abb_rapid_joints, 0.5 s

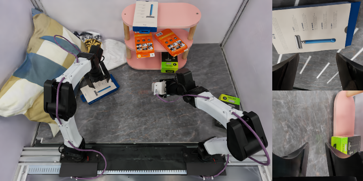R joints 24 77 45 -7 -23 -69, 330 -116 140, 49 66 -57, 77 -2 64, 34. L joints -12 109 88 -55 -9 -39, 378 228 99, 26 10 -96, 47 -88 4, 74. Camera -175 -3 944, 51 3 -86, 0 -100 -3
T_ROB_R: MoveAbsJ [24.1,76.6,44.6,-7.1,-23.2,-68.6], vmax, fine, tool0;
T_ROB_R: g_MoveTo 34.4;
T_ROB_L: MoveAbsJ [-11.9,108.5,87.6,-55.3,-9.1,-39.2], vmax, fine, tool0;
T_ROB_L: g_MoveTo 74.3;

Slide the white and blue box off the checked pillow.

T_ROB_R: MoveAbsJ [25.2,89.5,52.6,-23.3,-57.2,-67.8], vmax, fine, tool0;
T_ROB_R: g_MoveTo 1.2;
T_ROB_L: MoveAbsJ [-9.3,116.3,91.6,-40.3,-21.9,-35.4], vmax, fine, tool0;
T_ROB_L: g_MoveTo 76.5;
